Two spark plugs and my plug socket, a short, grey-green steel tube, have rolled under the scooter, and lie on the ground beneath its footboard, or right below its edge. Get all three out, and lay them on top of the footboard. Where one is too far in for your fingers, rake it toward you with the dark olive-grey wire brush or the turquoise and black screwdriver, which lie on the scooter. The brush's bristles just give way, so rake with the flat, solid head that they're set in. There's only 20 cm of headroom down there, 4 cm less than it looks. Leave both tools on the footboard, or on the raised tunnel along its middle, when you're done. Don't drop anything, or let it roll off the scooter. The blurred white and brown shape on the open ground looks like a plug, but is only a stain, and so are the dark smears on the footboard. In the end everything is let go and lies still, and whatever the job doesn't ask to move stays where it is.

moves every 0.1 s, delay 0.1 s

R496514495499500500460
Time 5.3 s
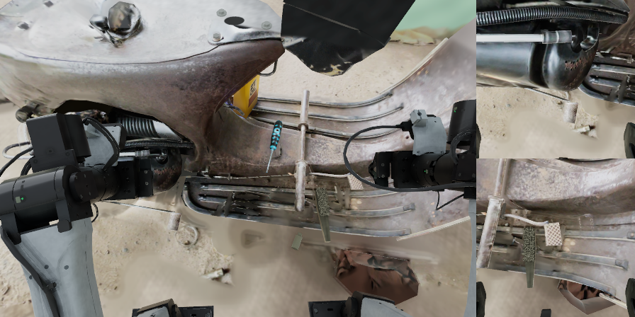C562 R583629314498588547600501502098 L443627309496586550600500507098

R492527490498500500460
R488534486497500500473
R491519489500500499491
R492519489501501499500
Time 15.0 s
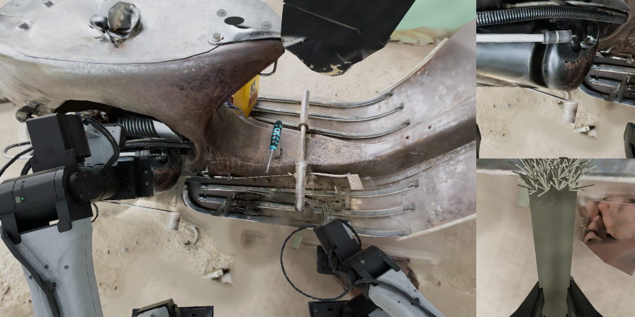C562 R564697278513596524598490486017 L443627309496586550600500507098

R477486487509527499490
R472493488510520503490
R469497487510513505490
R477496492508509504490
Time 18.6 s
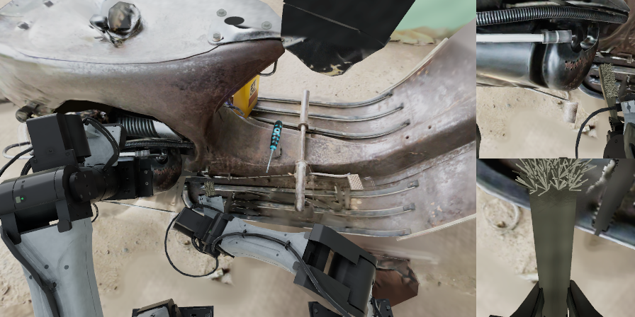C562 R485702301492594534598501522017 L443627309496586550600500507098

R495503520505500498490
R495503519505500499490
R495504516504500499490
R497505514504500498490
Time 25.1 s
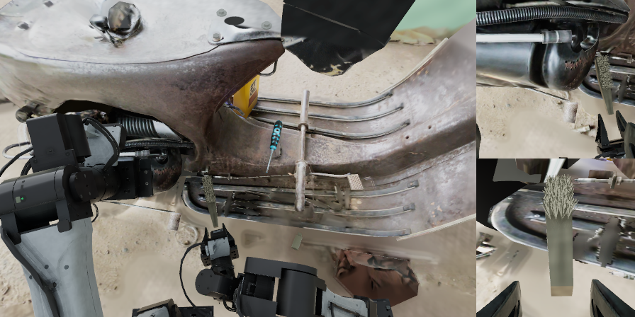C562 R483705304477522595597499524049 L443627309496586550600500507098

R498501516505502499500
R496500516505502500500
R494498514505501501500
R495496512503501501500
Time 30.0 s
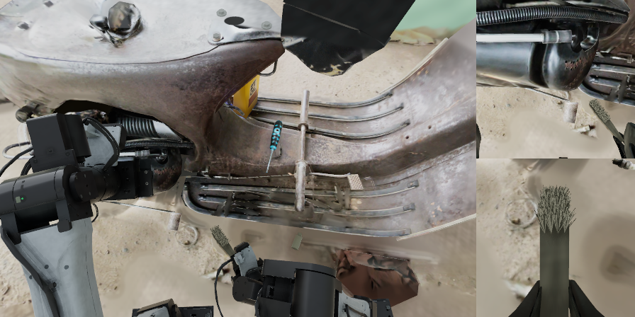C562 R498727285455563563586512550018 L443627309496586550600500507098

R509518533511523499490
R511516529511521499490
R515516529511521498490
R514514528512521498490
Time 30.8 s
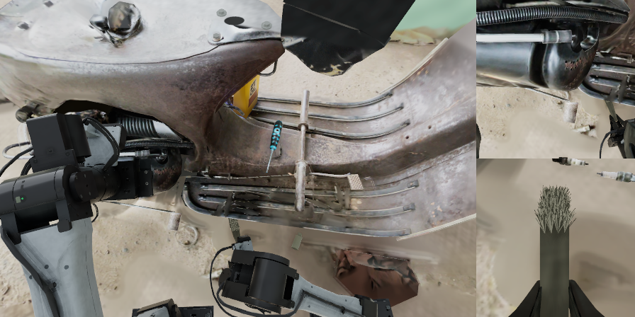C562 R501742298481557580597502522018 L443627309496586550600500507098

R510503516510512500490
R511502514509511499490
R511500513509510499490
R509498512509509499490
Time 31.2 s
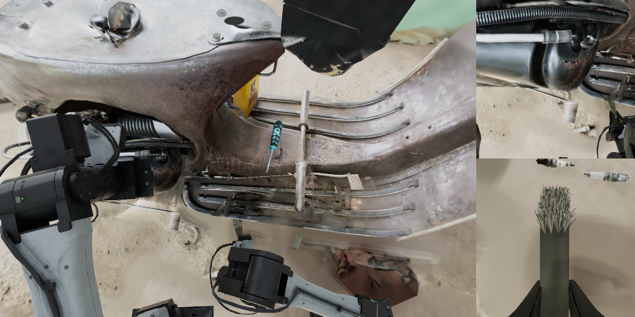C562 R502745301487555582599500516018 L443627309496586550600500507098

R508498511509509499490
R508498510508509499490
R508498510508508500490
R508495509508507500490
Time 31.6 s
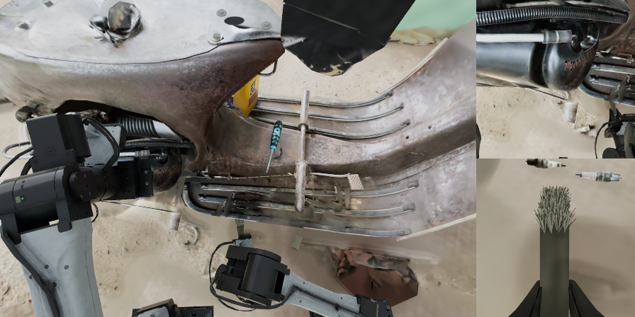C562 R503748303491554584599499511018 L443627309496586550600500507098

R508494507507506500490
R505492505507505500490
R505492505507504500490
R505492505507504500490
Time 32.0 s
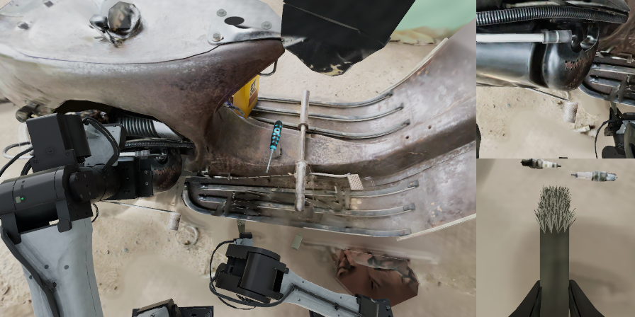C562 R504748303493553584600498509018 L443627309496586550600500507098

R505492504507504500490
R504493504506504500490
R502494503505503500490
R501496501503501500490
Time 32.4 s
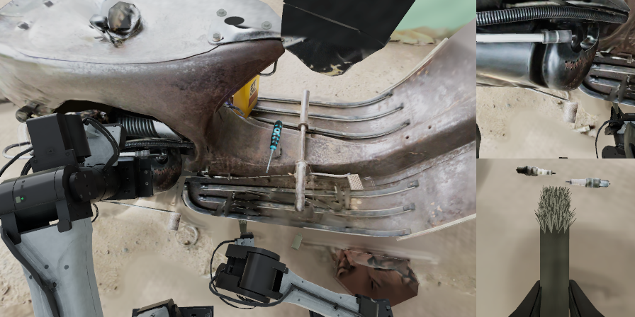C562 R505747305496549587600498506018 L443627309496586550600500507098

R500498500
hold
hold
hold
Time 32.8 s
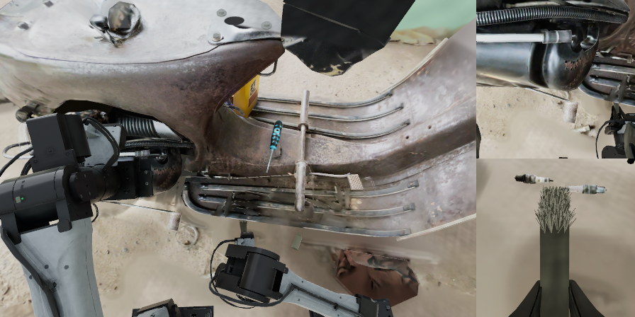C562 R505746305497548588600498505018 L443627309496586550600500507098

hold
R505508508505503499490
R509515517511506499490
R513519526514508497490
R518516534515510494490
R517510539512511493490
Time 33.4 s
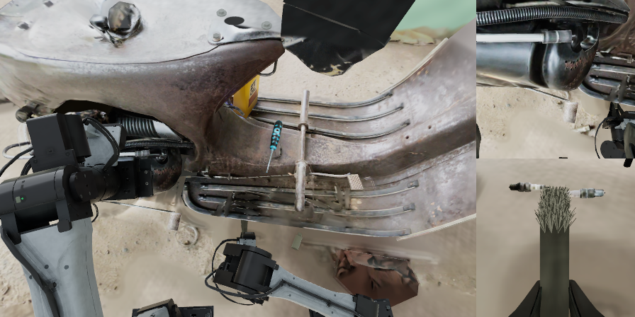C562 R507752312501536593600503498018 L443627309496586550600500507098

R515507541509510492490
R513502540505508494490
R512501538502505494490
R511502534499503495490
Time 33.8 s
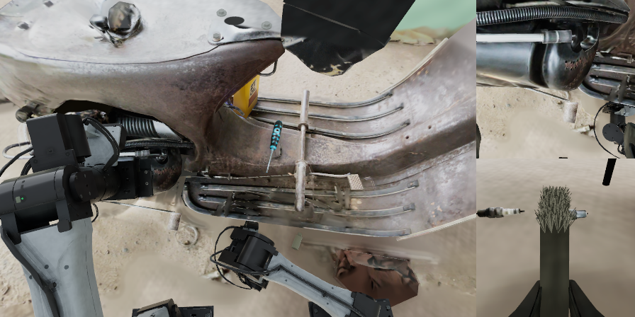C562 R512754325513527595599501486018 L443627309496586550600500507098

R509505533498501497490
R507508530497498498490
R506510529496497499490
R501509519496496499490
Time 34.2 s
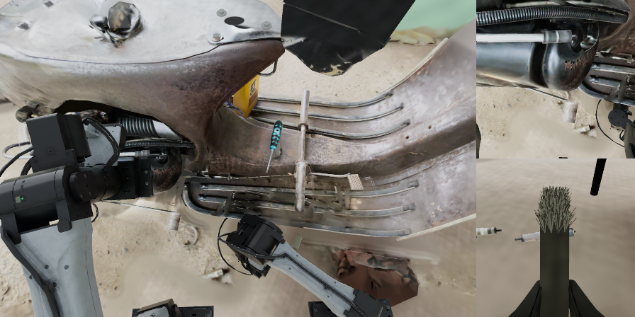C562 R517755335519527594598499481018 L443627309496586550600500507098

R495505511497495500490
R491506505496495500490
R492509504494495501490
R493510504493496502490
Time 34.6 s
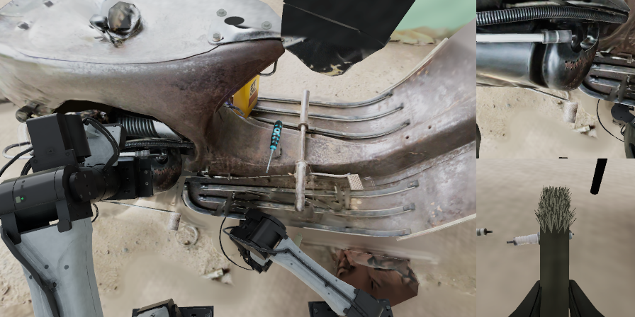C562 R518757337518529594598497482018 L443627309496586550600500507098

R493508506493497504490
R491504499494497505490
R489501490493497504490
R488499480492496504490
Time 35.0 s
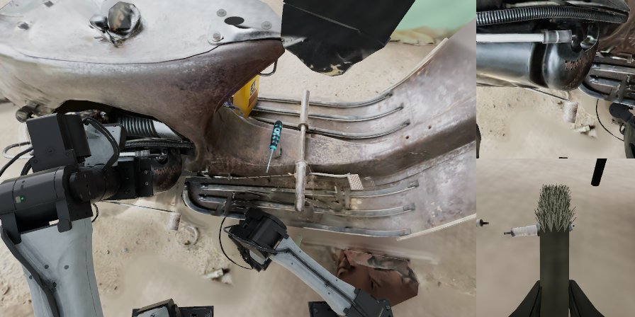C562 R518759337519533593598497481018 L443627309496586550600500507098

R488497473492496505490
R486496466491496505490
R484493464491496506490
R482492461493497508490
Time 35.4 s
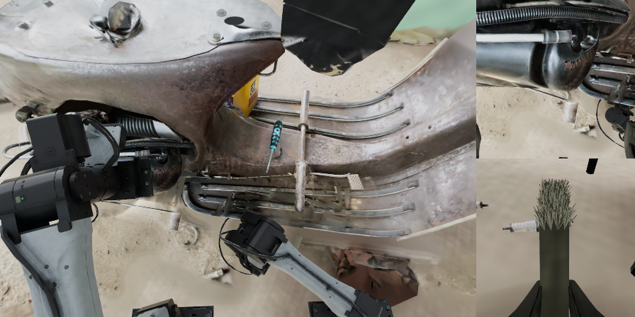C562 R518758327520540589598492482018 L443627309496586550600500507098

R481494459495497508490
R481492459495498509490
R482489459493499510490
R482486460492501511490
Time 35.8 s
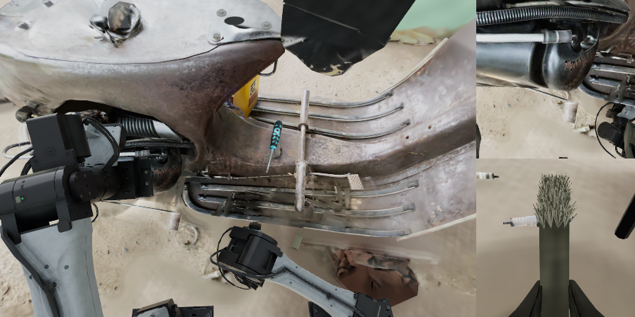C562 R516757313519545587598488485018 L443627309496586550600500507098

R480485461492501513490
R479487460494502515490
R480489460496503514490
R481492458498503513490
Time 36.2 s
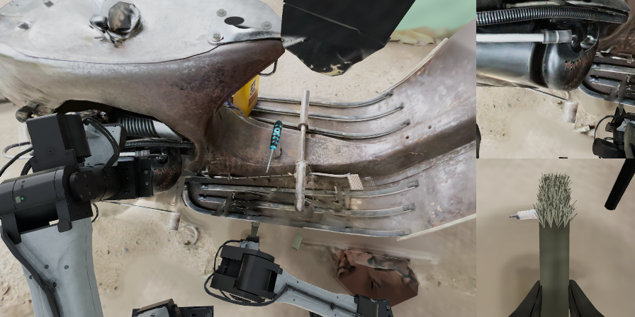C562 R514755301518551584598488486018 L443627309496586550600500507098

R481493458499503513490
R478488472501503514490
R480482485503504514490
R484477495505504511490
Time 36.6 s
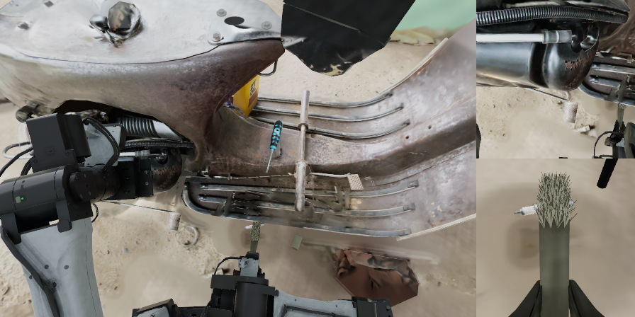C562 R513754289517551584599489487018 L443627309496586550600500507098

R484473497506503509490
R494475502502499508490
R505477508496496507490
R517477508492493502490
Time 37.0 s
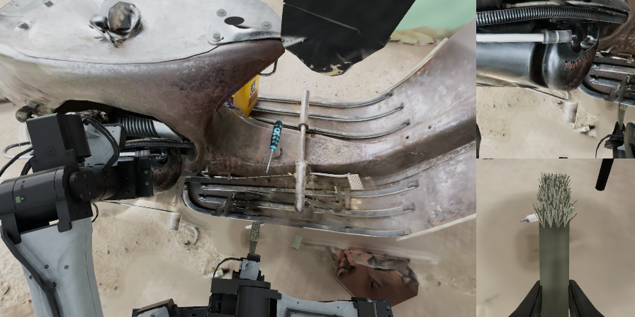C562 R511749289514550585599499485018 L443627309496586550600500507098

R526480506488491495490
R524482499486488493490
R519483494486486495490
R517483490486486496490
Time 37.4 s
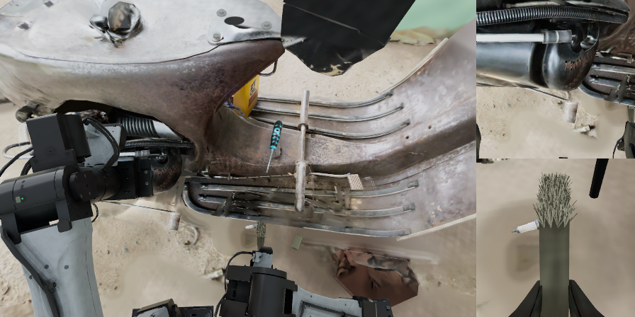C562 R520742291505559581600502493018 L443627309496586550600500507098

R518484488487486497490
R511490490490489497490
R503495494493493498490
R497498496495496499490
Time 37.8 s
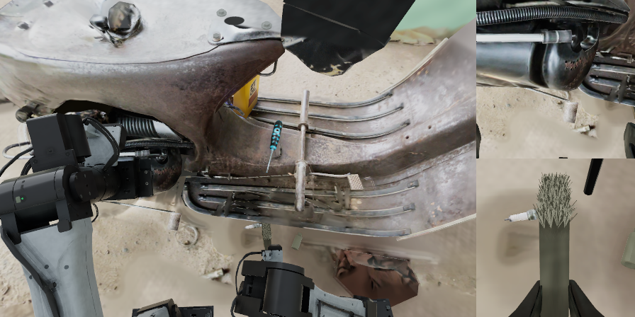C562 R525739288499566575600498503018 L443627309496586550600500507098

R496496498497497501490
R496495499498498502490
R497495500
R498497500
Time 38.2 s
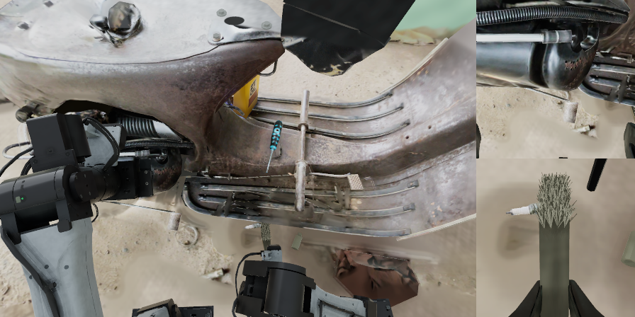C562 R525739288498567574600498505018 L443627309496586550600500507098

hold
hold
hold
hold
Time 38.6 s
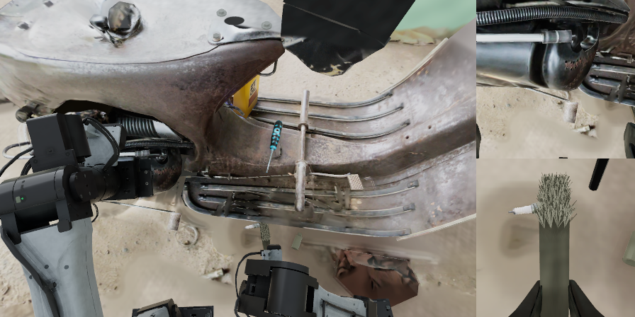C562 R525739287497568573600499506018 L443627309496586550600500507098

hold
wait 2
R493504510507500500490
R485508520515500500490
R485515526521500497490
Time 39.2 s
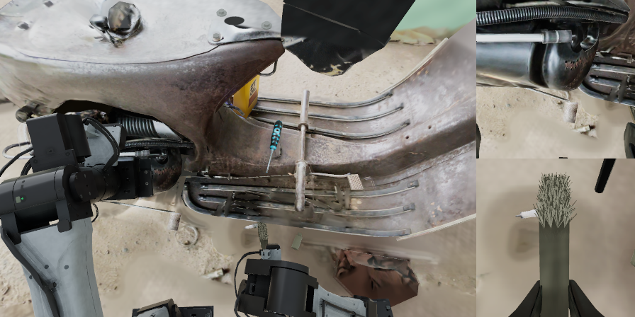C562 R520739290493564577600505506018 L443627309496586550600500507098

R486519529524501494490
R486520529523502492490
R487522529522503490490
R490519524518503490490
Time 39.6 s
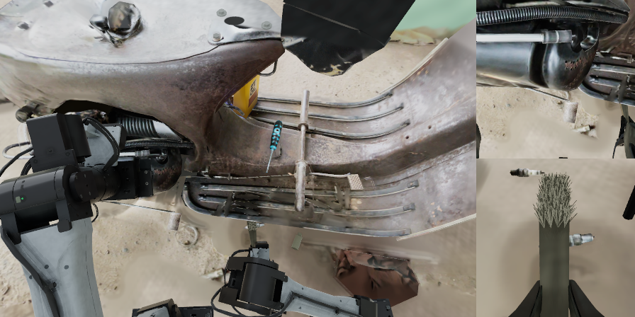C562 R511745299491545589600507507018 L443627309496586550600500507098

R493521525514504489490
R493523527511504490490
R491525529509504491490
R495523532505502491490
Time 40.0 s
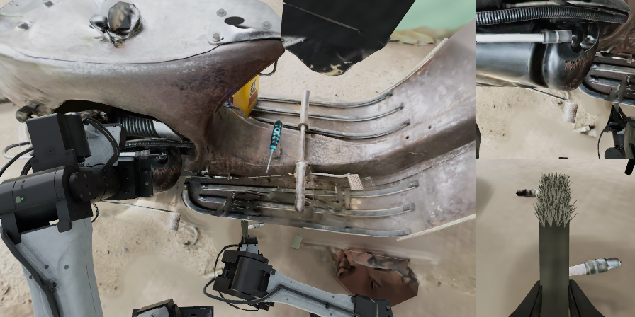C562 R505750307495534594600504504018 L443627309496586550600500507098

R499520534502501492490
R501519534500499493490
R499519522498497493490
R500517516497495494490
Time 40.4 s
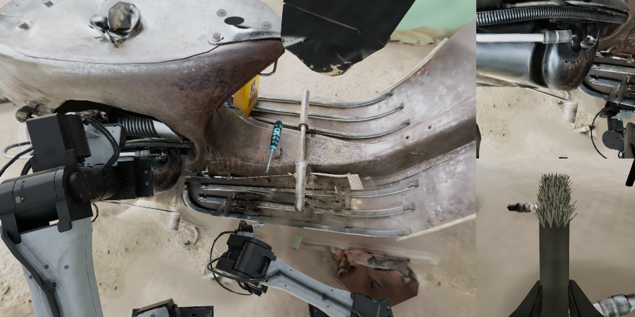C562 R504753320500529596600502499018 L443627309496586550600500507098

R500514514497495496490
R502513515497495497490
R501513513497496497490
R500513509497495498490
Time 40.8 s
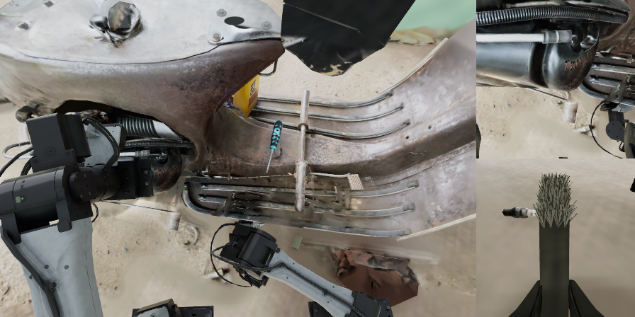C562 R505753327499530595600499501018 L443627309496586550600500507098

R498513507498495498490
R499512506498496499490
R499513505498496499490
R499513505498496499490
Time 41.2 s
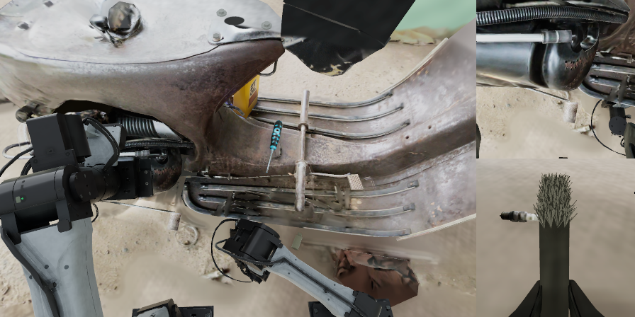C562 R505753329498531595600499502018 L443627309496586550600500507098

R499513505498497499490
R499513502498497499490
R499513499498497499490
R498513498498497499490
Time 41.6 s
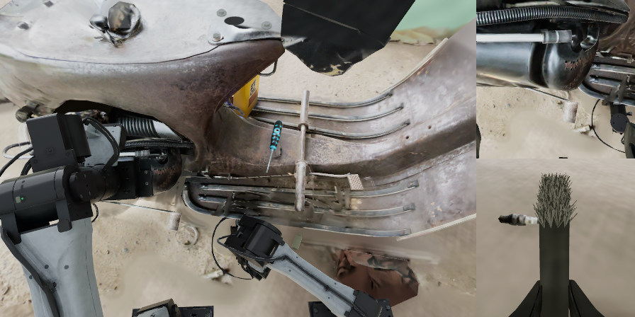C562 R505753332497531595600499503018 L443627309496586550600500507098

R499513497498498499490
R499513497
R499512498
R500511497
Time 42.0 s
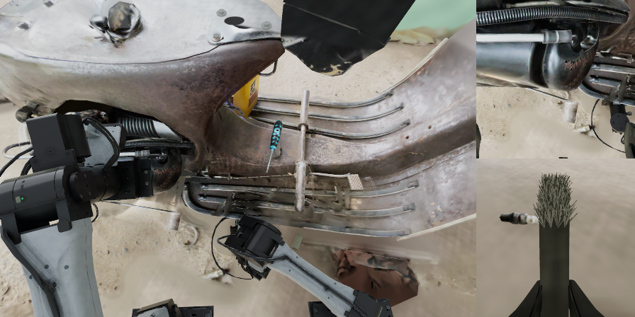C562 R505754331497531595600499504018 L443627309496586550600500507098

R500508498
R499504499
R499502499
hold
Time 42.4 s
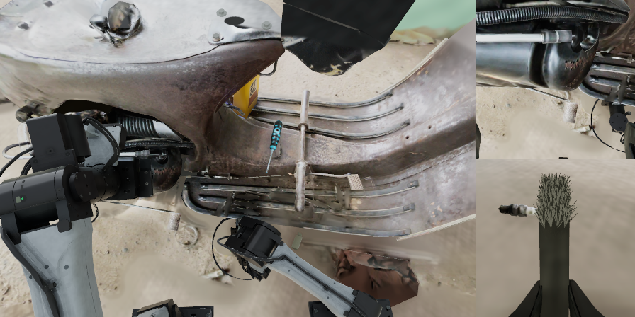C562 R505756331496533594600498505018 L443627309496586550600500507098

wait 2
R489501509500503500490
R478503519500507500490
R479498519502507503490
R481493521504510504490
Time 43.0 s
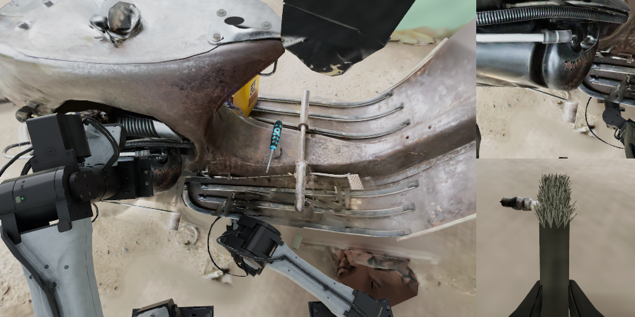C562 R499758336499535594600496503018 L443627309496586550600500507098

R483497521503512502490
R480497523504512503490
R479495523505512504490
R483499519504511503490
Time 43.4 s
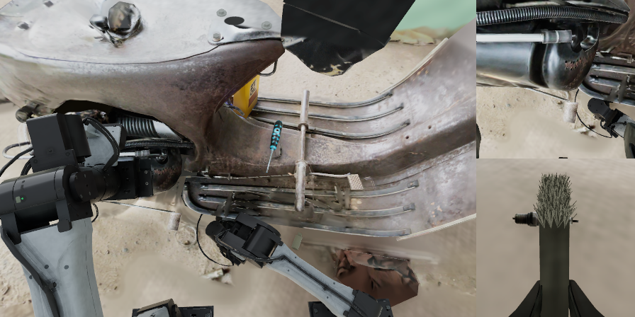C562 R493759342506535593600495495018 L443627309496586550600500507098

R485502516503511503490
R493500509503508503490
R498498503504506503490
R503500500500504502490
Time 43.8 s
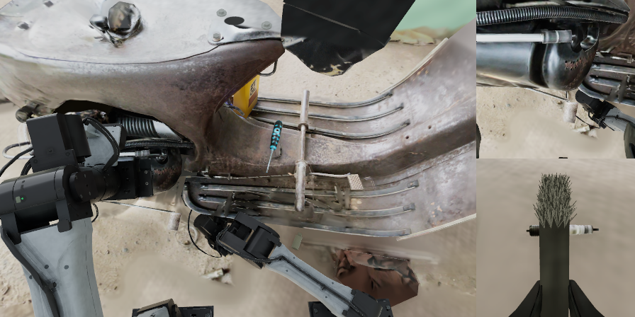C562 R487760348513534593599497487018 L443627309496586550600500507098

R503501500497503501490
R501500500494502502490
R500501500492501503490
R497501492492500504490
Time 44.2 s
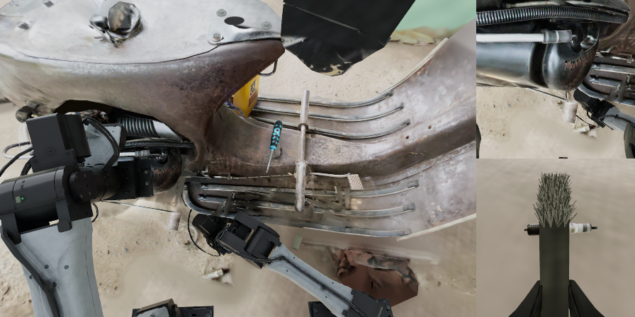C562 R488760348517537591598496483018 L443627309496586550600500507098

R495502486493499504490
R494501478493498504490
R494501472492498503490
R491499466491497503490
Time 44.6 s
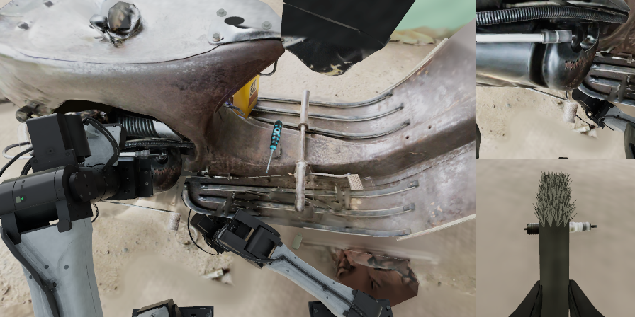C562 R489760345519541589598496481018 L443627309496586550600500507098

R488496463491497504490
R487495460492497506490
R485494458493497507490
R485494457494498506490
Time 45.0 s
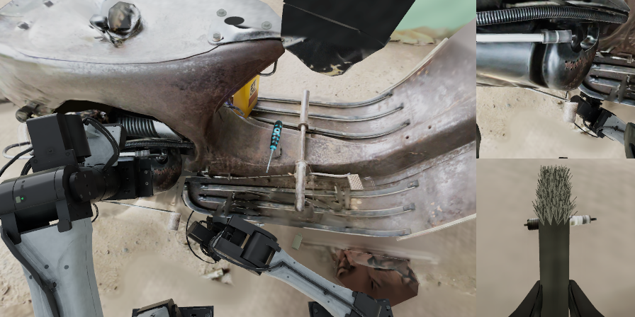C562 R488759333518547586598494482018 L443627309496586550600500507098

R484493457495498506490
R485491457494499507490
R486488458493500508490
R486484460491501509490
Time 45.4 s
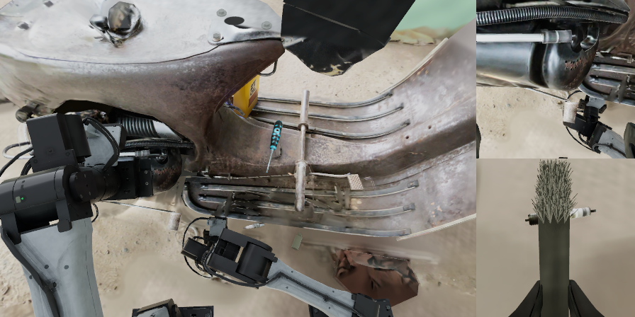C562 R486759322518551584598492484018 L443627309496586550600500507098

R485481462489501510490
R484478464488501511490
R483476466487501511490
R484475467487502510490
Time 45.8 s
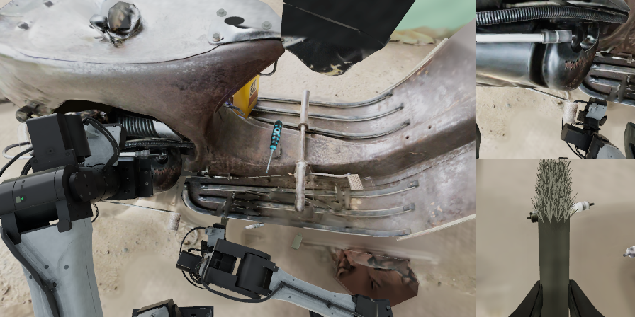C562 R484756309517563576599492485018 L443627309496586550600500507098

R484475467487502510490
R486474477491502509490
R489472486496501508490
R492471494499501506490
